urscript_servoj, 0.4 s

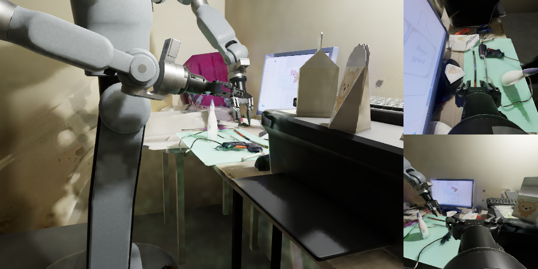R joints -131 74 35 135 9 6 -2, 305 -216 272, 96 16 -24, 17 -99 2, 102. L joints 145 62 -61 -87 -70 4 28, 463 82 133, -1 -43 -90, -100 4 0, 35. Camera -35 -968 343, 28 93 -22, 96 -29 -1
servoj([-2.2941, 1.2904, 0.6116, 2.3478, 0.1644, 0.1064, -0.0410]) # right
rq_move(0) # right
servoj([2.5383, 1.0814, -1.0602, -1.5160, -1.2239, 0.0714, 0.4921]) # left
rq_move(167) # left

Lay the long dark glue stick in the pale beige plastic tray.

servoj([2.5613, 1.0960, -1.0693, -1.5015, -1.2280, 0.0741, 0.4811]) # left
rq_move(169) # left
